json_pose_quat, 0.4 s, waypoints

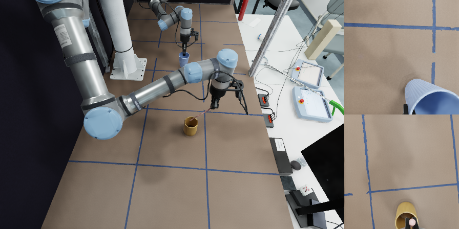R 590 -575 286, 0 0 -100, -11 -99 0, 7. L 440 81 108, 0 -10 -99, -1 -99 10, 6. Camera 417 -1125 1004, -4 56 -83, 100 6 0
{"right": {"position": [0.590, -0.575, 0.286], "rotation": [0.001, -0.998, 0.055, -0.001], "gripper": 0.007}, "left": {"position": [0.440, 0.081, 0.108], "rotation": [0.052, 0.999, -0.004, 0.000], "gripper": 0.006}}

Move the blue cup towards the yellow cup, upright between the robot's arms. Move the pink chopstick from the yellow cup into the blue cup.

{"right": {"gripper": 0.000}, "left": {"position": [0.449, 0.032, 0.112], "rotation": [0.051, 0.999, -0.004, 0.000], "gripper": 0.000}}
